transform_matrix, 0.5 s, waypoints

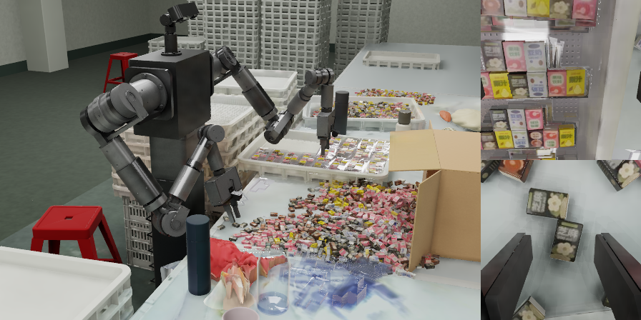R 264 -96 35, 35 -3 -94, -11 -99 -1, 32. L 462 417 137, 2 -3 -100, 1 -100 3, 80. Camera 862 -1677 857, -32 88 -34, 94 34 0
right matrix: 0.931 -0.113 0.348 0.264 -0.109 -0.994 -0.031 -0.096 0.349 -0.009 -0.937 0.035; gripper: 0.032
left matrix: 1.000 0.009 0.021 0.462 0.010 -1.000 -0.026 0.417 0.021 0.027 -0.999 0.137; gripper: 0.080

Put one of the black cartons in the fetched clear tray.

right matrix: 0.936 -0.105 0.337 0.268 -0.099 -0.994 -0.035 -0.098 0.339 0.000 -0.941 0.020; gripper: 0.033
left matrix: 1.000 0.008 0.021 0.462 0.009 -1.000 -0.027 0.416 0.021 0.028 -0.999 0.137
